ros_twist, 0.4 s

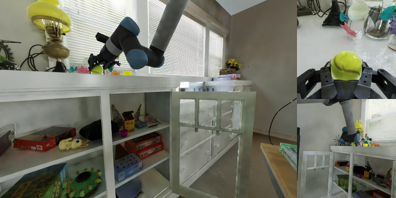R 845 120 33, 87 6 -50, 7 -100 0, 51. Camera 269 450 -64, 58 -80 -11, -81 -58 -2

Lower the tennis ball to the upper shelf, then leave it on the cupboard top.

twist: {linear: {x: -0.179, y: 0.042, z: 0.087}, angular: {x: 0.00, y: 0.04, z: 0.03}}
gripper: {position: 0.011}
